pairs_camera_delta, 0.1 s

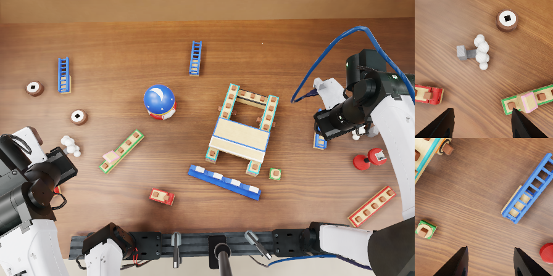R 297 -25 658, -2 21 98, 93 -35 9, 37. L -353 57 599, -31 -20 93, 84 -52 17, 43. Camera 780, 0 -30 -95

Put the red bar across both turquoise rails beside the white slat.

R: position x=+28 y=+21 z=+5 rotation rx=-1.2 ry=+2.2 rz=+8.6 grip=-1 | L: position x=+0 y=+0 z=+0 grip=+1
